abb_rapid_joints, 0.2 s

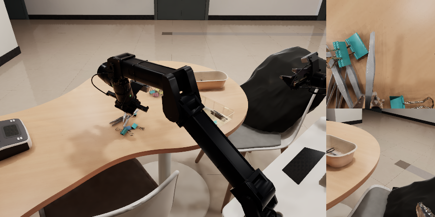R joints 7 2 0 -3 12 -2, 248 -315 132, 99 -9 -13, -8 -99 6, 88. L joints 2 149 145 -72 18 75, 552 282 45, 22 -30 -93, -94 -31 -12, 7. Camera -119 709 565, 63 -56 -53, -66 -75 0
T_ROB_R: MoveAbsJ [6.8,2.3,0.4,-3.0,11.5,-2.2], vmax, fine, tool0;
T_ROB_R: g_MoveTo 87.8;
T_ROB_L: MoveAbsJ [1.9,148.6,144.6,-72.0,18.4,74.7], vmax, fine, tool0;
T_ROB_L: g_MoveTo 6.9;

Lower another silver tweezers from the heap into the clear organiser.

T_ROB_L: MoveAbsJ [3.0,146.4,145.3,-74.9,18.4,75.9], vmax, fine, tool0;
T_ROB_L: g_MoveTo 0.0;
